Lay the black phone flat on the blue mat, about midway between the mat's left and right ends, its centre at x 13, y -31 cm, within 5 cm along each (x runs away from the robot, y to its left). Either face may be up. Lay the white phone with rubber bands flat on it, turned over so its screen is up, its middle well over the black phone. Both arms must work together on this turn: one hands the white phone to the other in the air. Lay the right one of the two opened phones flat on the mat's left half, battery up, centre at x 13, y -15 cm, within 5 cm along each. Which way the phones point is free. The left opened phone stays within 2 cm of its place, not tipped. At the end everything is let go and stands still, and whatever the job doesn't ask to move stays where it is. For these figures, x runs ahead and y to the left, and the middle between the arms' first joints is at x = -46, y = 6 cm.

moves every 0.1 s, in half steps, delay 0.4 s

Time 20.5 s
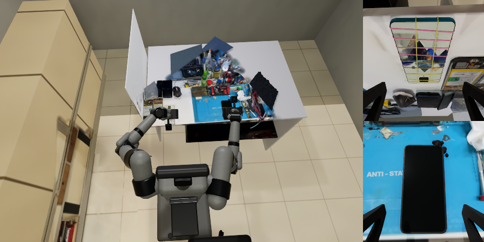C563 R583814431498577564600499504089e564775320 L473817424498589545400500496089e424748335

L504532504
L504532504
L504524502
L504522502
L504524504
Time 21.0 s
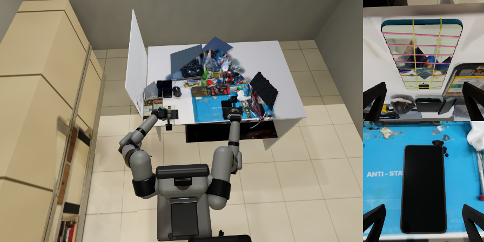C563 R583814431498577564600499504089e564775320 L473823426498589545400500496089e428750337

L502522502
L504516500
L502508500
L502506498
L500504498500498500460
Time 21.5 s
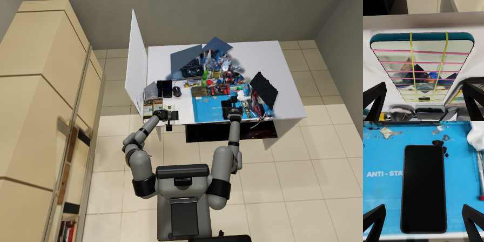C563 R583814431498577564600499504089e564775320 L473830427498589545400499496089e432751338

L500504498500498500460
L498502498500498500460
L500502498500498500460
L498504498500498500460
L498504498
